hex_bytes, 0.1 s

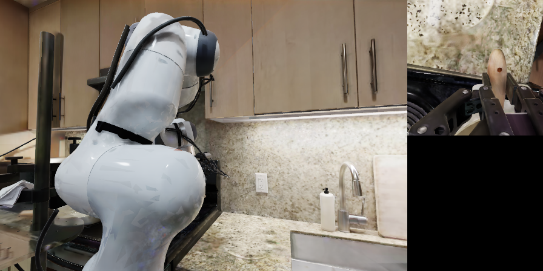R -33 236 872, 27 96 -8, -21 -3 -98, 23. Camera 460, 0 -3 100, 100 2 0

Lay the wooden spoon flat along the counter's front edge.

8628037CD8067447FAFEA
